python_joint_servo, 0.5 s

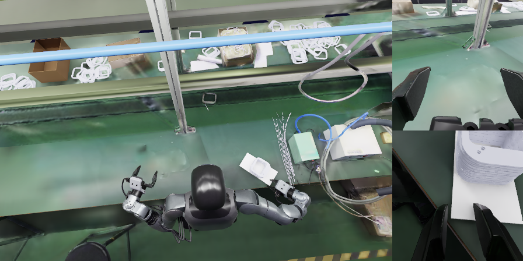R joints 19 -57 4 56 54 -63 85, 74 -342 16, 50 57 -64, 80 -60 9, 28. L joints 11 18 77 -41 -24 50 -82, 160 281 152, 90 -36 -24, -36 -93 5, 82. Camera 0 44 1108, 34 -1 -94, -6 -100 -1
right.servo_j([0.332, -0.998, 0.071, 0.971, 0.934, -1.104, 1.483])
right.gripper.move(0.028)
left.servo_j([0.185, 0.321, 1.352, -0.707, -0.413, 0.876, -1.431])
left.gripper.move(0.082)

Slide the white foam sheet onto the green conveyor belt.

right.servo_j([0.321, -0.977, 0.088, 0.991, 0.914, -1.124, 1.475])
right.gripper.move(0.000)
